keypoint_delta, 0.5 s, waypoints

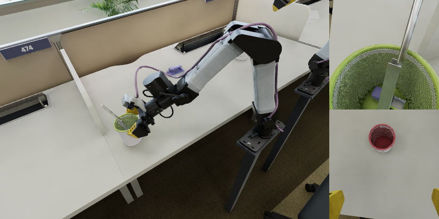R 541 297 993, -30 88 36, 76 0 64, 94. L -173 489 453, -86 45 -23, -25 1 97, 88. Camera 612, -6 69 73, 100 9 0

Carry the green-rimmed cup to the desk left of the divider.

R500500500496500497503500503 L377501452510493388552493463
